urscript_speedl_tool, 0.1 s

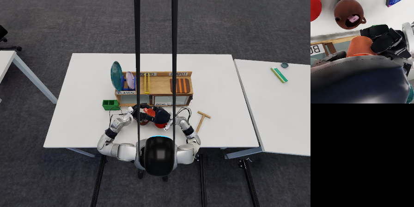R -14 872 386, -62 62 48, -79 -49 -38, 56, tips -21 48 120, -24 118 120, -53 46 56. L -18 871 389, 97 -9 -23, 24 17 96, 52, tips 11 54 125, 16 122 124, 51 52 62. Camera 1049, 2 89 46, 100 -2 0

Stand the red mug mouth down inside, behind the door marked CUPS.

speedl(in_tool([0.000, 0.000, 0.000, 0.00, 0.00, 0.00]), a=5) # right
rq_move(43) # right
set_thumb([0.000, 0.000, 0.000]) # right
set_index([0.000, 0.000, 0.000]) # right
set_middle([0.000, 0.000, 0.000]) # right
speedl(in_tool([-0.013, 0.017, -0.013, -0.12, 0.00, 0.09]), a=5) # left
rq_move(239) # left
set_thumb([0.000, 0.000, 0.000]) # left
set_index([0.000, 0.000, 0.000]) # left
set_middle([0.000, 0.000, 0.000]) # left
